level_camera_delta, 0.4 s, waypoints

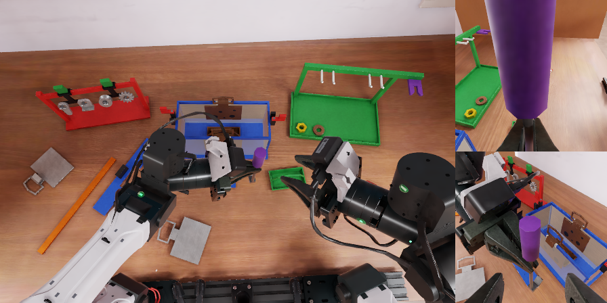R 108 464 141, -75 40 53, 58 1 81, 41. L 50 555 175, 96 22 16, 17 0 -99, 6. Camera 797, 0 94 35, 100 0 0

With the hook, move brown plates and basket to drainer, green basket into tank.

R487511508498500499501 L500500500500500500494
